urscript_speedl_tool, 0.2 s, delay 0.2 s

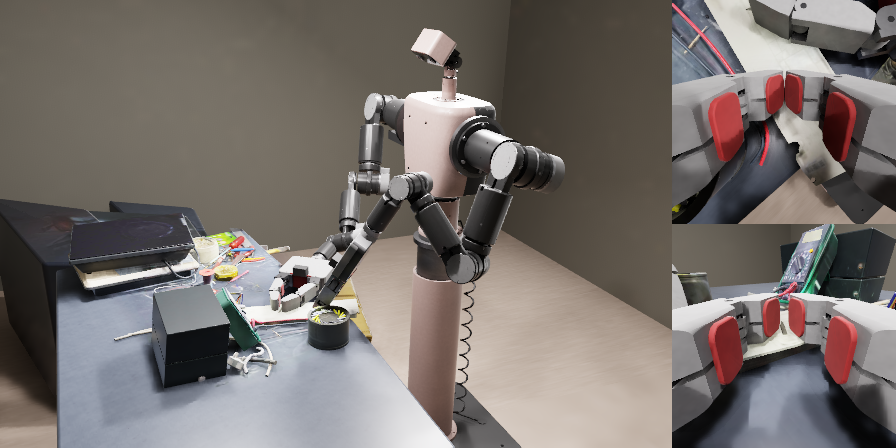R -151 808 1579, -34 4 -94, -94 3 34, 18. L -44 814 1575, -47 86 19, 37 0 93, 13. Camera 845, 0 34 94, 100 0 0

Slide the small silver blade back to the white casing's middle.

speedl(in_tool([0.001, 0.006, -0.002, 0.00, 0.00, 0.00]), a=5) # right
rq_move(226) # right
speedl(in_tool([0.000, 0.000, 0.000, 0.00, 0.00, 0.00]), a=5) # left
rq_move(224) # left
